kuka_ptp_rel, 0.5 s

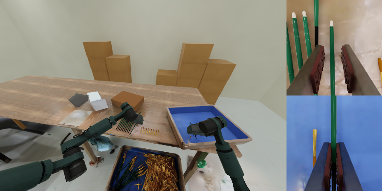R joints 133 -99 73 95 -8 -110 -157, 563 -366 34, 42 -6 -90, -13 -99 0, 3. L joints -137 -110 141 -62 -7 81 -35, 672 59 26, 39 -15 -91, -35 -94 0, 17. Base. Camera 154 0 611, 85 0 -53, 0 -100 0

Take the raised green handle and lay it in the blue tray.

R: PTP_REL {A1 -1.17, A2 4.05, A3 -4.13, A4 0.06, A5 4.85, A6 1.91, A7 4.54}
R: GRIP(20.4)
L: PTP_REL {A1 1.33, A2 0.11, A3 0.49, A4 0.02, A5 1.04, A6 -1.19, A7 0.03}
L: GRIP(0.0)
